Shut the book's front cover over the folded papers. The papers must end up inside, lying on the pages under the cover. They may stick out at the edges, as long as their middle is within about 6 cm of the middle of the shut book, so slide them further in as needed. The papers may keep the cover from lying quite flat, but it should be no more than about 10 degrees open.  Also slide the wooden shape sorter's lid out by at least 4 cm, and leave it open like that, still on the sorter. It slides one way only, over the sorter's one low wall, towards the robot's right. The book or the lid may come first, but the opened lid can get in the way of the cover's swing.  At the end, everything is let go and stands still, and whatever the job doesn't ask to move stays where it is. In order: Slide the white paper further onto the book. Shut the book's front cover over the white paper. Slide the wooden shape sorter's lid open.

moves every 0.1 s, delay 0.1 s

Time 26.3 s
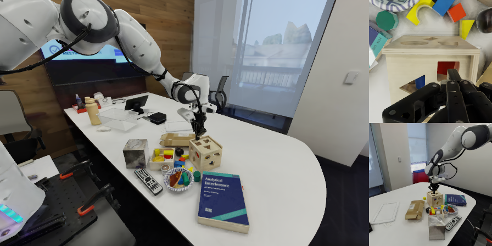C526 R516609415498600499458500591000e429483362

R511526506
R511526507
R511525508
R512523506
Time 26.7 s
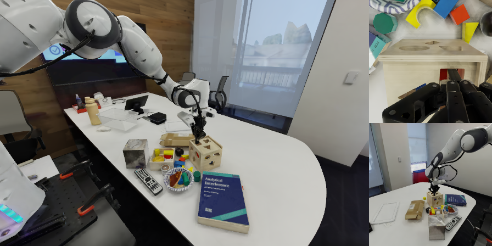C526 R516615415498600499458500591000e431486363

R512521504
R511519495
R511516487
R514512480
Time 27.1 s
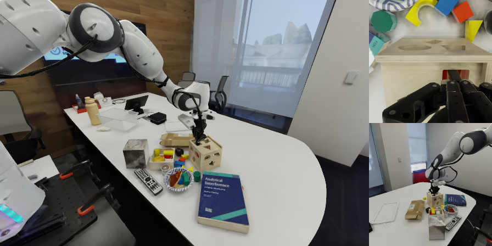C526 R517617414498600499458500591000e432488362

R516508475
R517506472
R517504471
R513498478
